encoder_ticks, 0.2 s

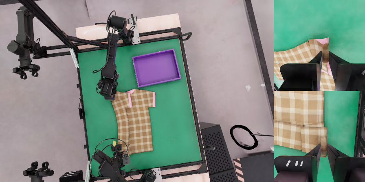R joints 50 89 54 -66 7 141, -143 -311 68, 23 -2 -97, 0 -100 2, 12. L joints -22 103 66 -36 -2 84, -140 108 68, -8 -27 -96, 26 92 -28, 12. Camera 5 -56 1214, 0 12 -99, 99 -15 -1
2619,3060,2659,1299,2132,3653,12,1797,3225,2796,1635,2027,3008,12

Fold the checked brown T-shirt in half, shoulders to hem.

2617,3095,2669,1312,2113,3650,0,1784,3243,2798,1646,2024,2996,0
